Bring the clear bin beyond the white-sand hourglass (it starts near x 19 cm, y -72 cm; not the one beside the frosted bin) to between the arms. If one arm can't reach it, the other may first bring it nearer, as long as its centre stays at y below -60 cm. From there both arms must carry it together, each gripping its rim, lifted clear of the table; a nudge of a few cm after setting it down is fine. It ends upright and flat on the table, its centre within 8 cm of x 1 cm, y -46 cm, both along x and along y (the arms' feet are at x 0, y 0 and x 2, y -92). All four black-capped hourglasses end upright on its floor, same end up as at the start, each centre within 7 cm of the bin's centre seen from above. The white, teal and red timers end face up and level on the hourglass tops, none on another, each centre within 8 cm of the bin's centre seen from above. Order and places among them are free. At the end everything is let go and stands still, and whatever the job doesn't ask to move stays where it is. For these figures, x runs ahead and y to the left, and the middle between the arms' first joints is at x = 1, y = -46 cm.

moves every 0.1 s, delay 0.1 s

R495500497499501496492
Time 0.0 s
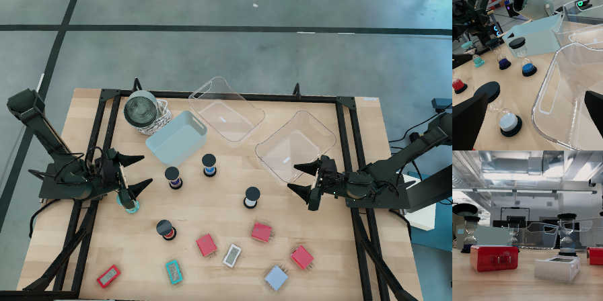C565 R553720332408523532539534586080 L445715334591506542458509590080

R491501494499502491492
R480500486497503482494
R471501481495505474500
R465500476493506468500
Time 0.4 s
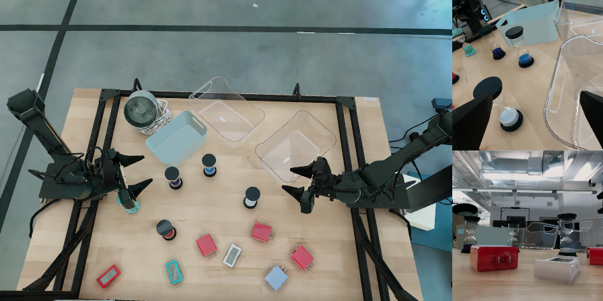C565 R546721327418545535550526583071 L445715334591506542458509590080

R464501475493507466500
R465500476494507467500
R468500478494506469500
R477500484496504478500
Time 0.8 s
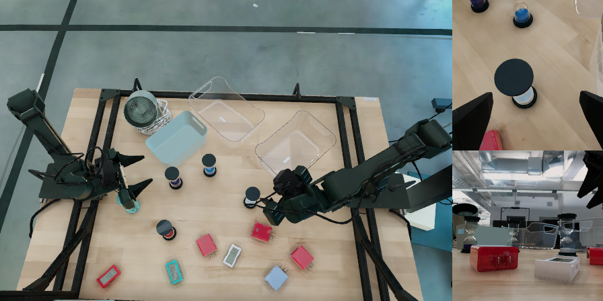C565 R532722318451579536565506575071 L445715334591506542458509590080

R486500490497503486500
R494501496499501494500
R497500498
hold
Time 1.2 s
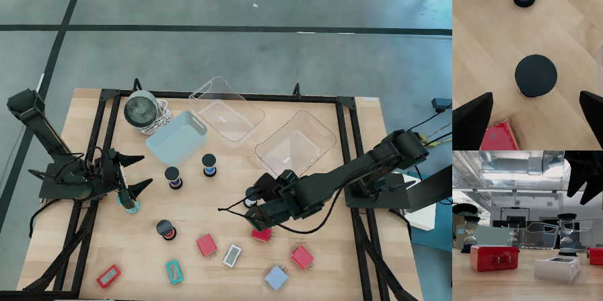C565 R529722315463586535568499574071 L445715334591506542458509590080

hold
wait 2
R496505505
R492510510500501500500
R489518514
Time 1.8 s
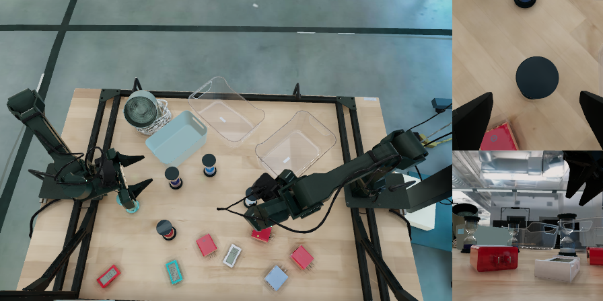C565 R527724317462586536568499574071 L445715334591506542458509590080

R489523513500502500500
R492522510
R495520506
R498511503500500499460
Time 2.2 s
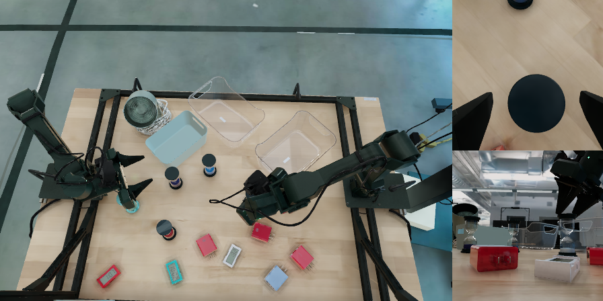C565 R524732321463586536569499572071 L445715334591506542458509590080

R500504501500500499460
R500500500500500500460
R500501501500500500460
R500501500500500500460
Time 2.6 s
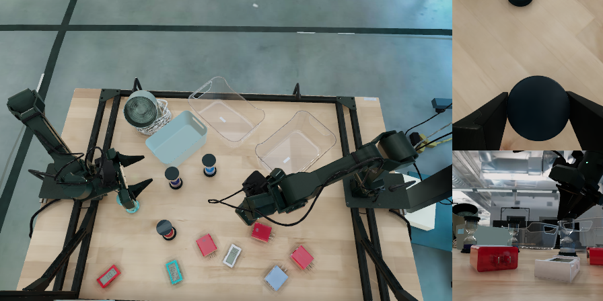C565 R523733321463586536569499572046 L445715334591506542458509590080

R500500500500500500460
R501492501
R501485500
R506467506
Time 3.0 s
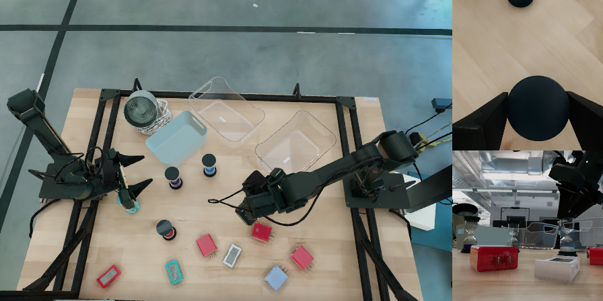C565 R524731321463586536569499573046 L445715334591506542458509590080

R510453511
R514444518
R517443520
R523449527500499500490
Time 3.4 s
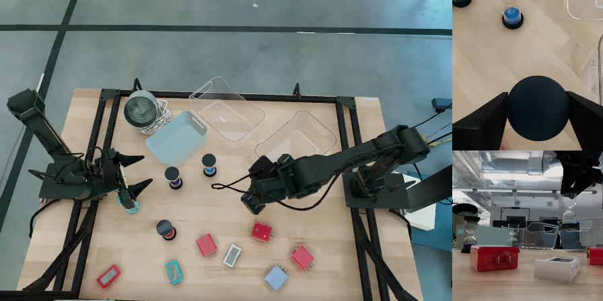C565 R528710327463586536569499572046 L445715334591506542458509590080

R528454534
R534468541500499499490
R537478546
R539491549501499499490
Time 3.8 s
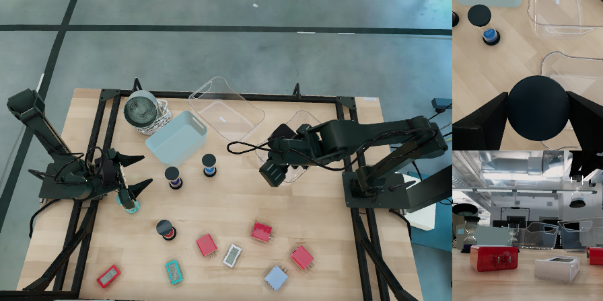C565 R541696343463586535568500573046 L445715334591506542458509590080

R540498549
R540505550500499500490
R540509549
R537514545500499500490
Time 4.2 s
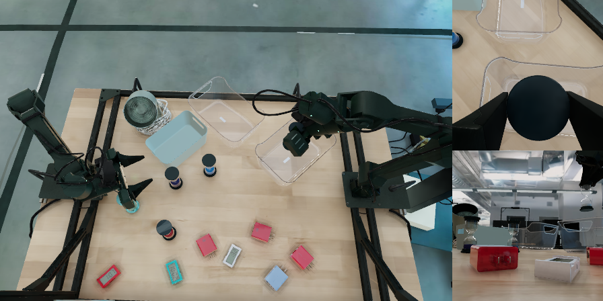C565 R557696363462586534567500574046 L445715334591506542458509590080

R534516542
R524514529
R515510519
R506505507
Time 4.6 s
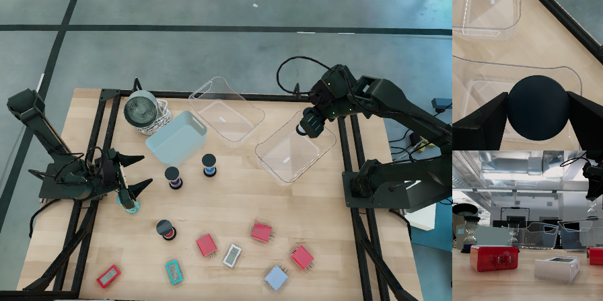C565 R567701375462586534567500575046 L445715334591506542458509590080

R503502502
hold
hold
hold
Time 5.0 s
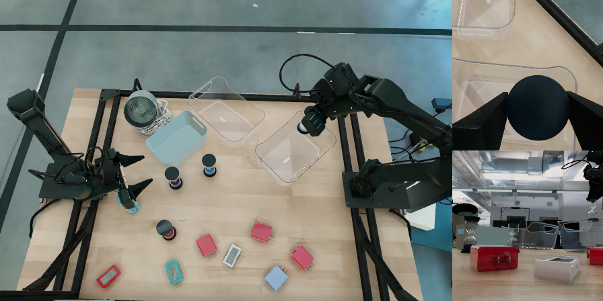C565 R568702376462586534566500575046 L445715334591506542458509590080

R500506500 L507501502499501504492
R499513500 L515502505498502507492
R499529500500499500490 L533502509495504515495
R500541500 L547502513493505521500
R500549500 L557505516492507527500
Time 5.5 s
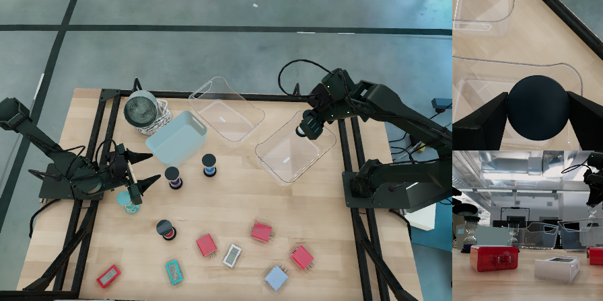C565 R568712376461586534566500575046 L456717338589526537460506591073

R499548499 L561507519492507529500
R499539499 L559506518492507528500
R500528500 L555503517493506526500
R500517501 L539502512495504518500
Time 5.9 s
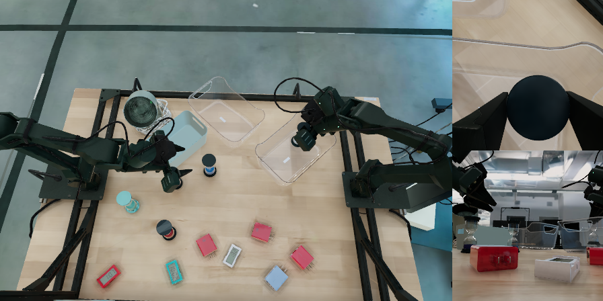C565 R567728376461586534566500575046 L479721345573564526466500594073

R500513500 L526500507497503511500
R500506500 L512500503499502505500
R500503500 L505498501
R499500500500500500514 L502498500
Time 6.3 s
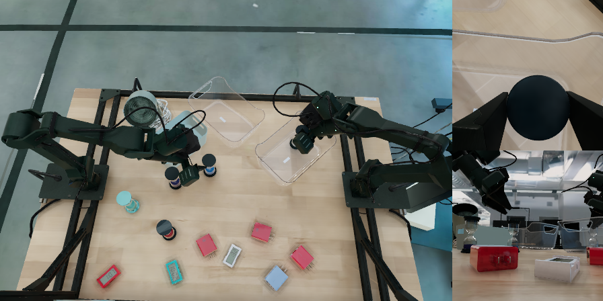C565 R567731376461586534566500575046 L485722347566572522469499595073

R501501500500500499511 L502498500
R500500500500500500510 L502497500
L502498500
L502498499
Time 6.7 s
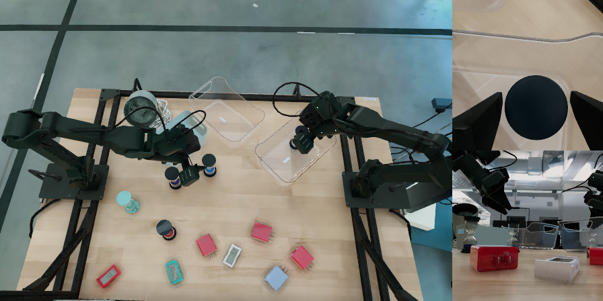C565 R567731376461586534566500575056 L485722347566572522469499595073

L502498500
R501493501 L502497500
R501486500 L502497500
R505483502497500498500 L501498500
R509485504493500496500 L501498500
R522491510484502490483
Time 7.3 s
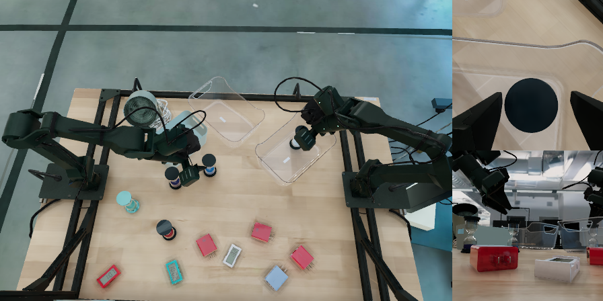C565 R569725377463588531566502575056 L485722347566572522469499595073

R532497514476502485483 L501498500
R535499515473503484489 L502497500
R534500514473503485500 L502497501
R525499510481502489500
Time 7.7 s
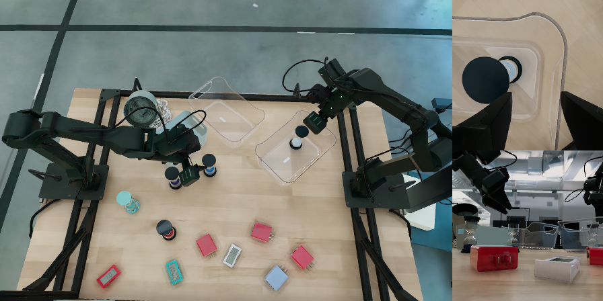C565 R582724383483599499571513569040 L485722347566572522469499595073

R516499506488501493500
R506500502495500497500
R502500501
hold
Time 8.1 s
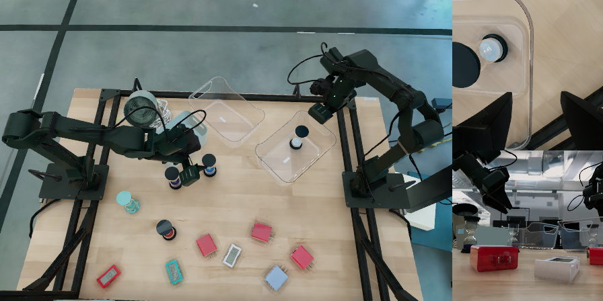C565 R586723384489599488573516567040 L485722347566572522469499595073

hold
R500506499 L504506502
R498512498 L508512502
R498518498 L511519503
R497521498 L513523504
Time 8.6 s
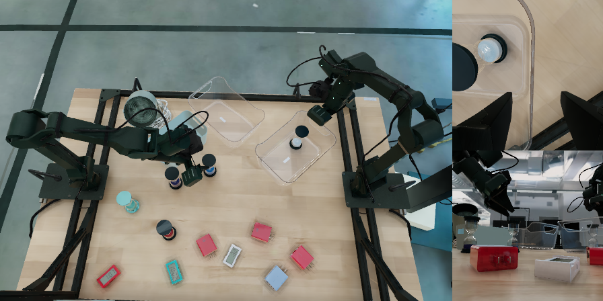C565 R585727384489599488572516567040 L488726348566572522469499595073

R498518498 L510522503
R498515499 L507518502
R499508499500500500460 L504509501500500500460
R500503499499500500460 L501503500500500500460
